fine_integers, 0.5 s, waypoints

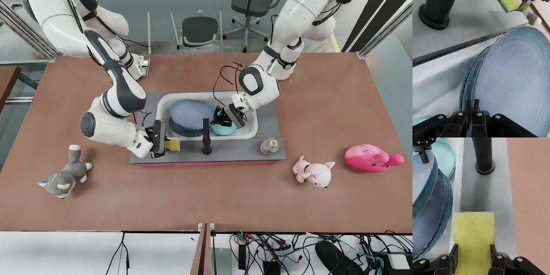R 604 -168 225, -10 42 -90, 100 3 -9, 43. L 460 46 162, 16 -75 -64, -55 -61 57, 7. Camera 826 24 937, -34 -2 -94, 0 100 -2
60436,-16823,22451,-19301,-19505,-3341,4348,46005,4617,16202,22386,-5879,4893,724

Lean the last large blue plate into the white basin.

61872,-16394,19092,-19078,-19840,-3435,465,45549,3806,14648,22361,-6197,4758,11
